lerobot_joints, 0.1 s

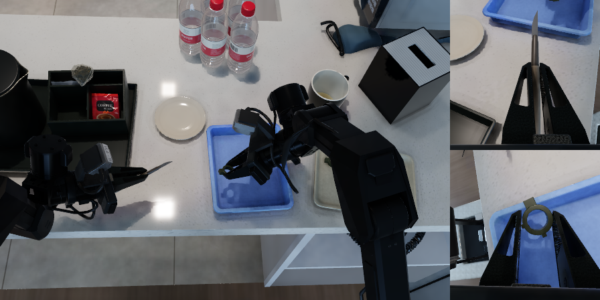R joints 16 136 -104 42 45 -47, 399 -83 71, -7 74 -67, 92 -21 -32, 27. L joints -14 122 -41 -54 -51 24, 380 95 89, 33 -89 -31, -94 -34 0, 8. Camera 11 6 885, 47 -9 -88, -4 -100 8
{"right_j1.pos": 15.9, "right_j2.pos": 136.0, "right_j3.pos": -104.0, "right_j4.pos": 42.3, "right_j5.pos": 45.3, "right_j6.pos": -46.9, "right_grip.pos": 26, "left_j1.pos": -14.5, "left_j2.pos": 122.2, "left_j3.pos": -41.5, "left_j4.pos": -53.9, "left_j5.pos": -51.2, "left_j6.pos": 23.9, "left_grip.pos": 8}

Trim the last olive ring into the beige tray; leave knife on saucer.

{"right_j1.pos": 14.7, "right_j2.pos": 130.0, "right_j3.pos": -90.6, "right_j4.pos": 27.0, "right_j5.pos": 48.2, "right_j6.pos": -28.2, "right_grip.pos": 0, "left_j1.pos": -14.5, "left_j2.pos": 122.2, "left_j3.pos": -41.5, "left_j4.pos": -53.9, "left_j5.pos": -51.2, "left_j6.pos": 23.9, "left_grip.pos": 0}
